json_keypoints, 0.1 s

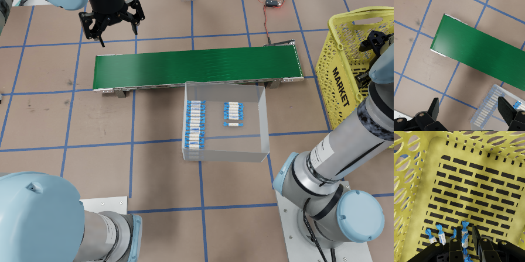R 457 -605 64, 1 0 -100, 30 -95 0, 21. L 477 199 342, -1 5 -100, 43 -90 -5, 89. Camera -38 20 897, 39 -2 -92, -6 -100 -1
{"right": {"points": [455.9, -604.8, 183.9, 450.6, -585.1, 63.9, 462.8, -624.2, 63.9]}, "left": {"points": [478.2, 193.8, 462.3, 499.8, 150.2, 339.8, 453.4, 248.7, 345.1]}}

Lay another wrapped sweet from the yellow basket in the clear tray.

{"right": {"points": [455.0, -605.3, 174.6, 449.6, -585.4, 54.6, 461.7, -624.5, 54.6]}}
